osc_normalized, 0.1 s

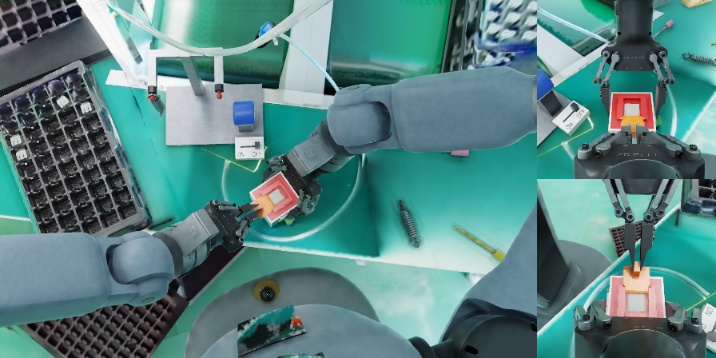R 300 -83 59, -13 49 -86, 96 27 0, 76. L 290 -42 97, 19 -65 -74, -96 -27 -1, 7. Camera 154 -17 1129, 17 -6 -98, -33 -94 0

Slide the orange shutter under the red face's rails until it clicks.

[0.000, 0.000, 0.000, 0.000, 0.000, 0.000, -0.23, 0.003, -0.011, -0.001, -0.008, -0.003, 0.000, 1.00]
